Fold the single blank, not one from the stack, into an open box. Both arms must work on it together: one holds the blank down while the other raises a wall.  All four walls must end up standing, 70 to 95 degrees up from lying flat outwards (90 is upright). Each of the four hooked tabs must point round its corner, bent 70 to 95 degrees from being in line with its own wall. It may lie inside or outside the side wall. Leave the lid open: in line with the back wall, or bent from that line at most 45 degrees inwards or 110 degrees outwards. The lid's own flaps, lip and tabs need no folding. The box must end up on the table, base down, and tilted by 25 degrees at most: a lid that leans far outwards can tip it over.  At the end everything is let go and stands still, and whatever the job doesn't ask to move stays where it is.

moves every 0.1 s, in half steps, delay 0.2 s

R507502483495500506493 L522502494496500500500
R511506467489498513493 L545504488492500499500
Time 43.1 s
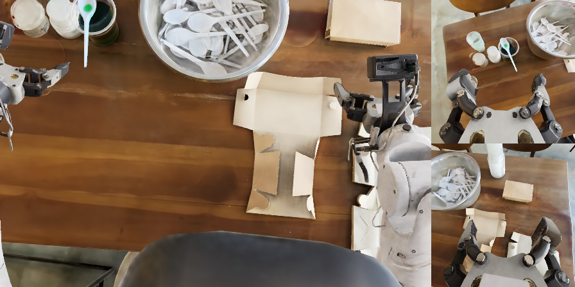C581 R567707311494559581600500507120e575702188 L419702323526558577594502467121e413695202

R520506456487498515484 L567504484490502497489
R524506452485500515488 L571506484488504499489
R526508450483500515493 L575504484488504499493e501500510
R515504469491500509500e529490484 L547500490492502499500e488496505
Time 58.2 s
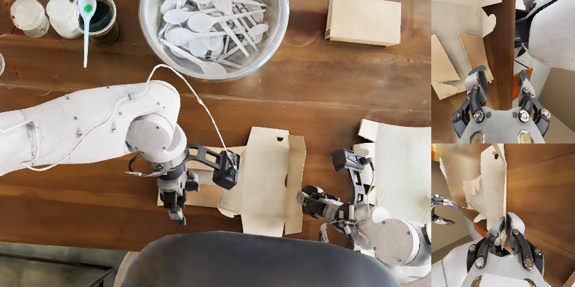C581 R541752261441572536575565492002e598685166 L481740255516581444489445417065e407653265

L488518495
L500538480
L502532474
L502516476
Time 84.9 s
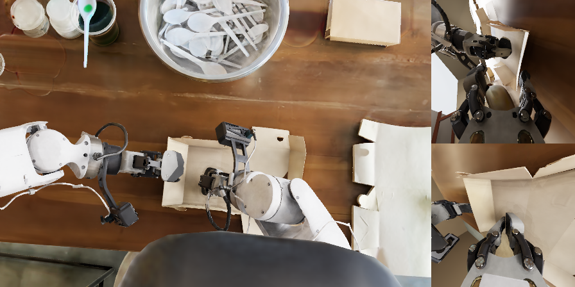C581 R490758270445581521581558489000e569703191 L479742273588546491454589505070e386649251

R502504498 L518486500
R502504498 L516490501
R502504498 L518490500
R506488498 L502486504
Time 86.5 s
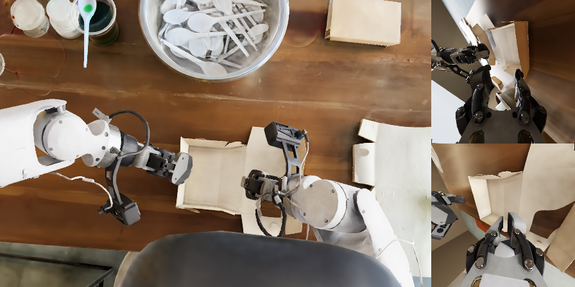C581 R514743267445580523580559489007e584698183 L482733273572567483441573534045e385639253

R556492493504502500506 L510500497513516513495
R556494493504504500510 L512502497513514513491
R563490491504504504507 L512506497515518517491
R558494493 L512502495511516511495
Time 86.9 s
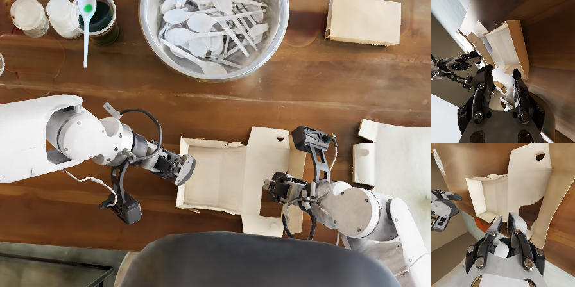C581 R525741266444578527579560490012e590694176 L483734273563576483437562547035e387637256

R558498493506502499508 L512504497511514511490
R565496490508502501508 L512510497515518517491
R557500489504504502505 L514506497511516513495
R549514492504504502512 L514508497513516515491
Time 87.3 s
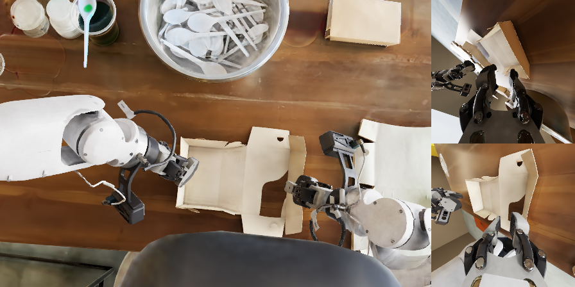C581 R537740265443576530578562492022e593690170 L485735272552584484437550560022e392636260

R551524492508504503511 L514514497518520521491
R536518493504504502506 L519514492518524521490e568468544
R512508495e491500491 L516518495520524520494e578462546
Re492504497 L510528499520524522492
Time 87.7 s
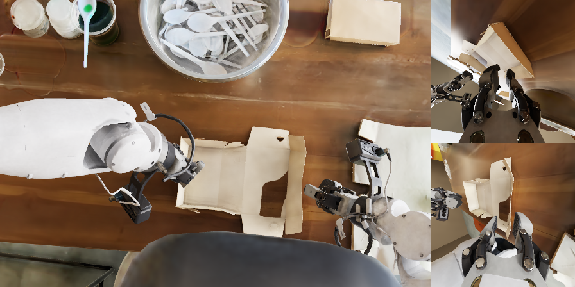C581 R547742263442573535577564493034e595686164 L488738272539591488441535572010e400634266

L510536499520524522500
L508538499513516515500e574490524
L508534497504508506500e562488517
L501528506504504506500
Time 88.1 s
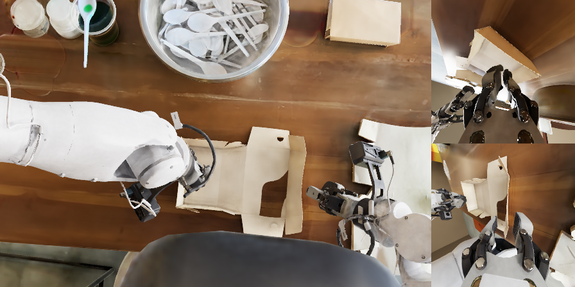C581 R547743263442573535576564492034e594686163 L490744271524597496449516585000e415630273

L500522504
L504520500
L502518500500502502500e539488507
L502514502e545482508
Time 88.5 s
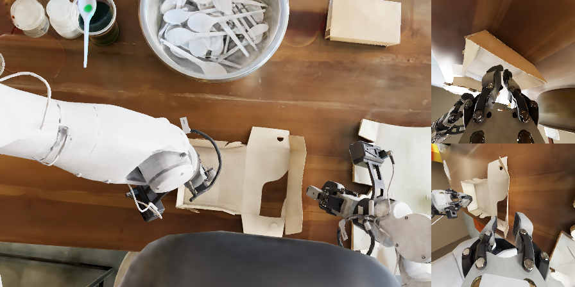C581 R547743263442573536576564492034e594686163 L491750271521598497451513586000e423630276

L499512508504504504500
L500512504
L502512500
L500508500e518494502
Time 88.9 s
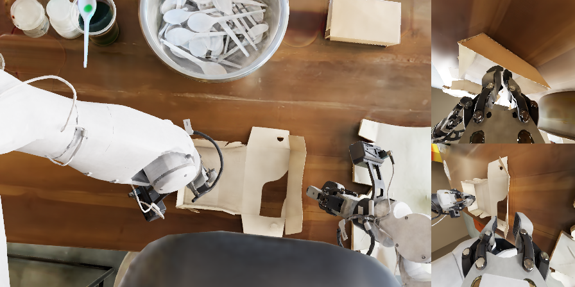C581 R547743263442573536576564492034e594686163 L492752271520598497452512587000e429629276

Le516490501
L499498506
L500498504
hold
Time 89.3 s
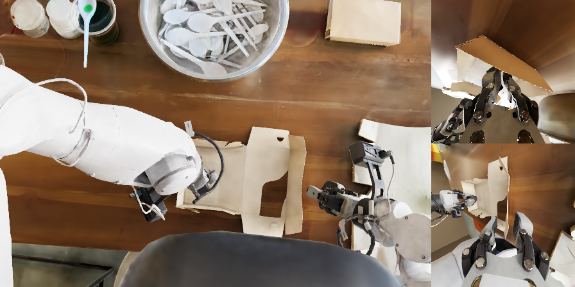C581 R547743263442573536576564492034e594686163 L492754271520598497453512587000e431629277

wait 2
R497520506500500504500 L502506502
R493536513501500506500 L502512500
R493532511 L502512496
R489524511 L500508496
R485520511 L500506498e518494500
